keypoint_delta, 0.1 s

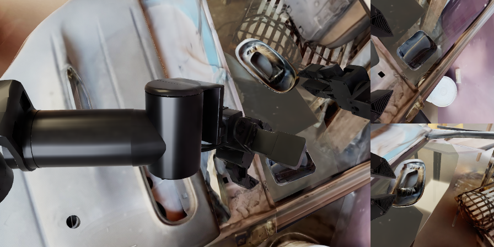R 296 707 386, -37 73 57, 49 68 -55, 26. L 164 690 173, 48 88 -4, -38 17 -91, 85. Camera 889, 0 94 35, 100 0 0

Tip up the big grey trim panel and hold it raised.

R500500500502503498498497503 L478497502469510510491510488
